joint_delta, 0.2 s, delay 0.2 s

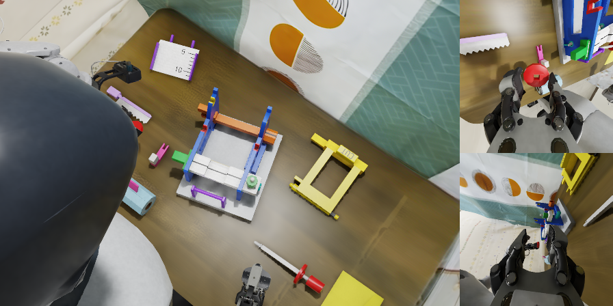R joints -81 -20 -3 -117 -7 -35 -79, 215 -204 154, 96 28 2, 5 -12 -99, 40. L joints 37 -16 -15 -115 -15 18 -41, 328 225 112, 16 -44 -89, -12 -90 42, 47. Camera 113 -203 1105, 28 19 -94, 55 -83 0

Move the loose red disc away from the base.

R445486546463626551458498 L512491570462696573511456
